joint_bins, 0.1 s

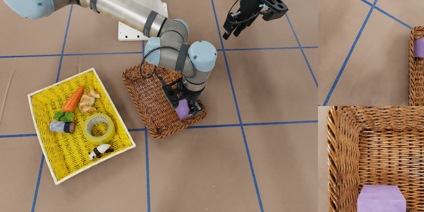R joints 31 -9 38 -78 110 134, 534 154 69, 0 1 -100, -92 -40 0, 69. L joints -39 -88 -135 -101 -116 -94, 335 322 238, 10 -21 -97, 42 -87 24, 56. Camera 872 2 803, -42 5 -90, 7 100 3

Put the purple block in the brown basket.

129 125 138 121 129 127 202 128 128 128 128 128 128 161
